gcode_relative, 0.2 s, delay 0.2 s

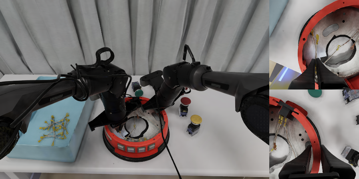R 453 -104 62, 32 12 -94, 46 -88 5, 18. L 354 38 81, 10 0 -99, 51 -86 5, 2. Camera -2 -16 552, 75 0 -66, -1 -100 -1

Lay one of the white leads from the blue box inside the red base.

T1 G91 G1 X-0.1 Y-0.1 Z0.4 A0.0 B0.0 C0.0 S12.7
T2 G91 G1 X0.2 Y-0.5 Z-0.5 A-0.3 B-0.3 C0.1 S0.0
